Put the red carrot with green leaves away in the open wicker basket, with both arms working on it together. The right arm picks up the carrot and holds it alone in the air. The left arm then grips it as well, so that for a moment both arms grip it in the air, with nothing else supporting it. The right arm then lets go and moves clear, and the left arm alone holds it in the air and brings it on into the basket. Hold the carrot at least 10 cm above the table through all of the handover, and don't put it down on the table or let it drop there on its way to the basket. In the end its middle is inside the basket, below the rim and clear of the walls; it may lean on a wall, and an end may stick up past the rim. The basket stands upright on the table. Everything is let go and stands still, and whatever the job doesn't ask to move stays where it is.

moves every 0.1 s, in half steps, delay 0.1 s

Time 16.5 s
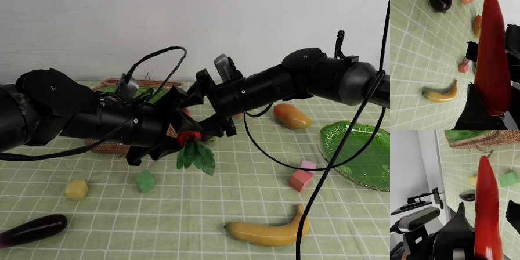C543 R491575337412547503547588494058 L498573325568559544556420522037

L501500496
L501500496
R510494500 L501500496
R522488500
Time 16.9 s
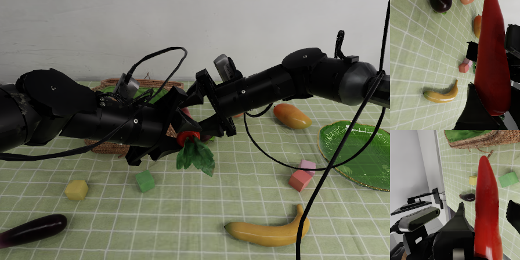C543 R492575337412547503547588494058 L498573324568560544556420521037

R542478496502500498500
R562470495505502495500
R571468487510502486500 L500496508498498498490
R572468481514502479500 L499490516495496497490
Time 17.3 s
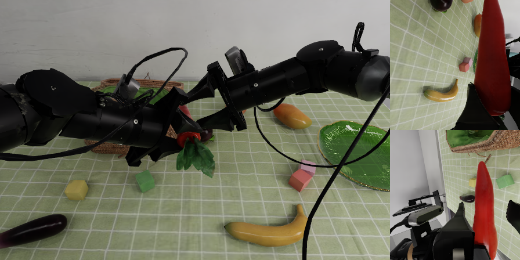C543 R498571338412548507547588495058 L498573324568560543557420521037

R563472480523504473540 L495482540487488494490
R559476481529506468540 L493478558478480492490
R555478488531508468527 L485478574472472489490
R552476494533510469507 L478480579470470489490
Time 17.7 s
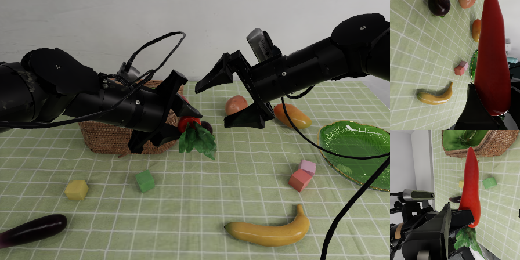C543 R508565335420557515559581505096 L498569331567560543552420530037

R538482499524510477500 L481488561476476492490
R538478499527510479500 L475490562476474492490
R543472500529512478500 L470490567474470491490
R535476502525510483500 L475492553478474492490
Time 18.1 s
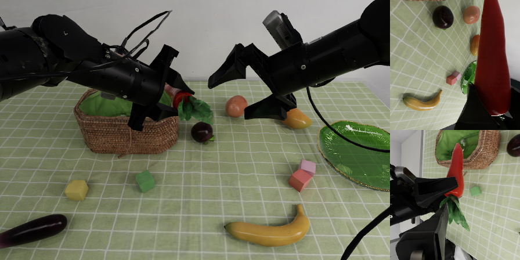C543 R514560334429564529569571514099 L495566342564563544543423547037

R533472502524508485500 L466494557476470492490
R533472502524508485500 L459496563475468495490
R527480501518506488500 L467498551479474496490
R521486502515506491500 L459500552479470494490
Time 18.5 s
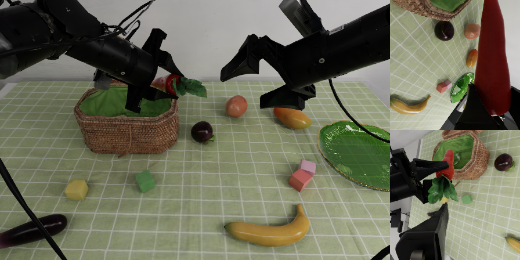C543 R520555334435564541575563520099 L490565352559567546531429563037

R516490501511504492500 L453500555479466494490
R513496502507504495500 L463500543483472495490
R509498502506502497500 L454502547481468495490
R505500503 L446504551480466493490
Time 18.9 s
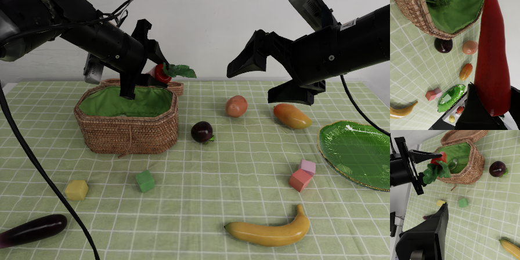C543 R522553334437564545577560522099 L483564361552570548519435574037

R503500504 L459504540485472495490
L449506542483468495490
L441506546483464495490
L456504535485470495490
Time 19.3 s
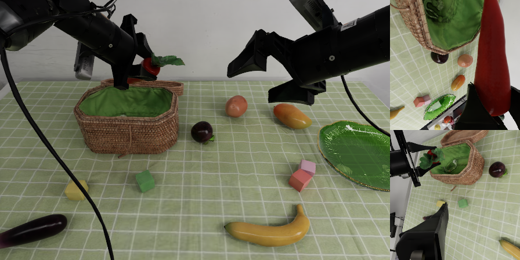C543 R522553334438563546577560522099 L476565368546573550504442581037

L445508535485466495490
L440508538485462495490
L453506529489470494490
L452508527489470494490
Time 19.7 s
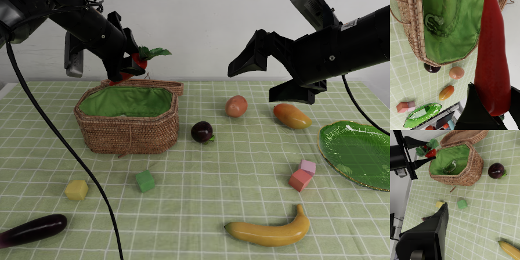C543 R522553335438563546577560522099 L467565374538576552487449585037

L452508525489472496490
L452506525489470496490
L463506517491478496490
L468506514493480495490
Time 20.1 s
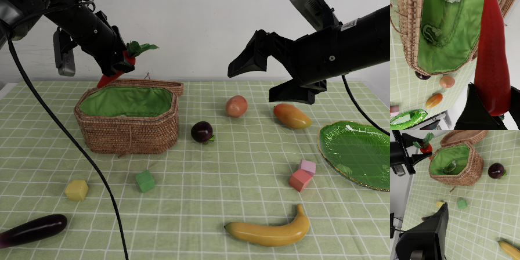C543 R522553334438564546577559522099 L460566378532579553474453585037

L474504511495484497490
L476504511495484497490
L476504511496484499490
L478504510496486499490
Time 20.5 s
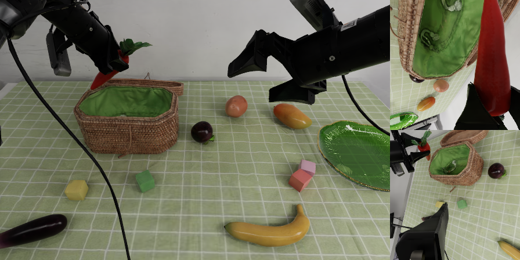C543 R522553334438564546577559522099 L456567380529579554466456583037

L481504508498488498490
L481504506497488496490
L481504508497488496490
L485504507498490498490
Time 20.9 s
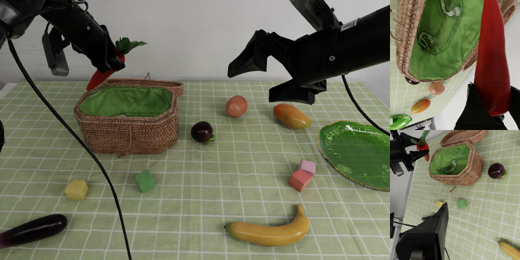C543 R522553334438564546577559522099 L453567381526580554461457582037

L489504504498494498490
L493502503
L494502501
L496502501
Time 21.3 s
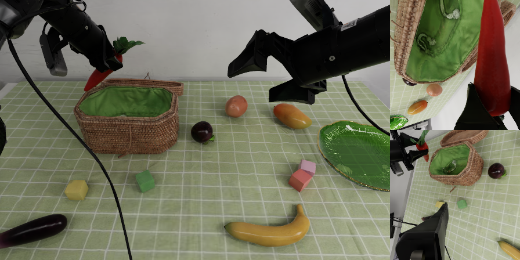C543 R522553334438564546577559522099 L452567382525580554459458581037

hold
hold
hold
hold
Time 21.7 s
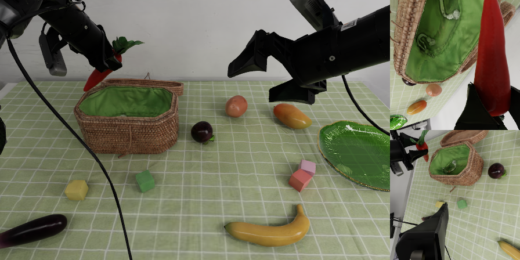C543 R522553334438564546577559522099 L452567382525580554459458581037

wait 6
L503510504498500500490
L503520506
L506548509492500501490
L507572513486500503490
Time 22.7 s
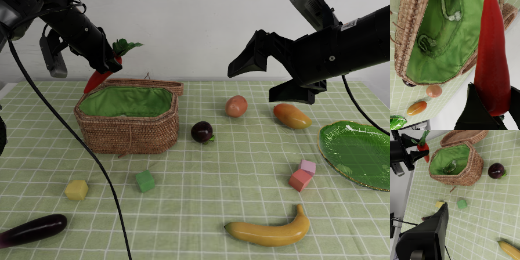C543 R522553334438564546577559522099 L451569382525581553458460581037

L508588513484500503490
L510594510482500503490
L510572508486502503490
L509570506487502505490
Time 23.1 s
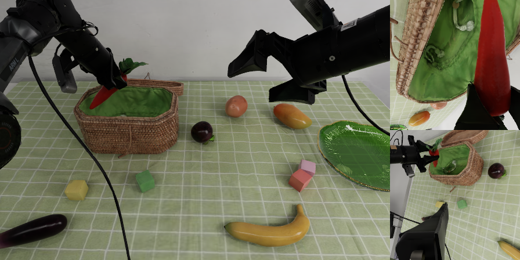C543 R522553334438564546577559522099 L452583383524586545458467585037

L509566504489502504490
L511556504491502504490
L509550504493502503490
L509546502493502503490
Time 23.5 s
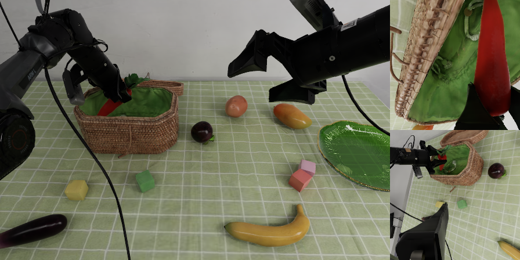C543 R522553334438564546577559522099 L453594384523589539459473587037

L507540503493502503490
L507530503
L507524503
L506516501496502503490
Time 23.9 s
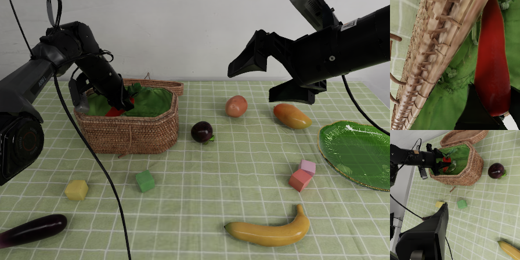C543 R522553334438564546577559522099 L453600384523591535459476588037

L507516503
L506518501
L506516499496502501490
L506514501
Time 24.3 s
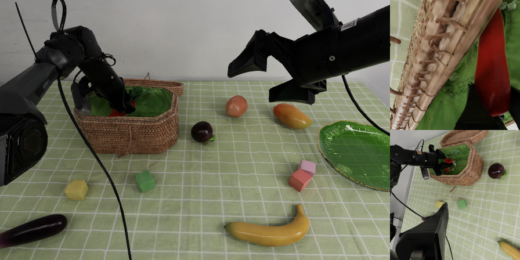C543 R522553334438564546577559522099 L454603384523591534459478588037

L504514501496500503490
L506508499
L506502499
L506498499
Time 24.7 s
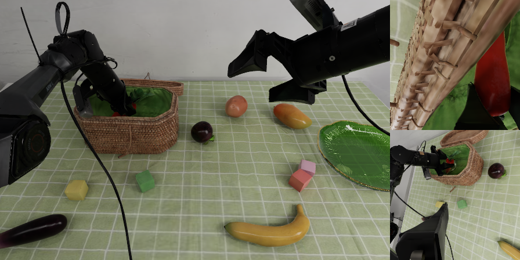C543 R522553334438564546577559522099 L454605384522592533458479588037

L504498497
L504498497
L504498497
L504500497
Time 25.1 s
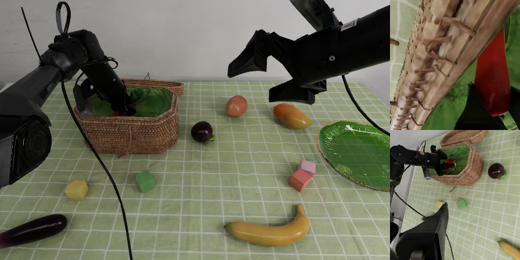C543 R522553334438564546577559522099 L454605384522592532459479589037

hold
hold
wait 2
L500500500500502500514
L500500500500502500514
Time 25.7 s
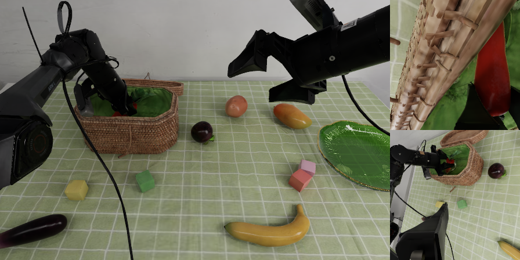C543 R522553334438564546577559522099 L454605384522592532459479589037

L500500500500500500512
hold
hold
hold
